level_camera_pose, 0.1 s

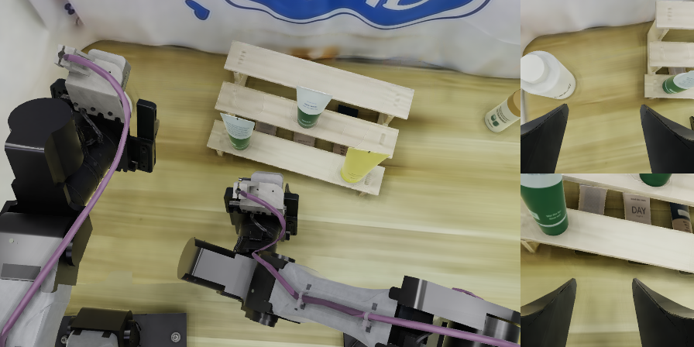R 13 844 151, 14 35 93, 99 -9 -11, 53. L -175 682 217, 23 55 81, 96 -1 -27, 70. Camera 905, 0 98 20, 100 0 0
R503711288514535593599491489053 L456670304523555581596499473070

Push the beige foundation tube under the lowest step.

R504705283507538592600498494070 L456670304523554581596499473070
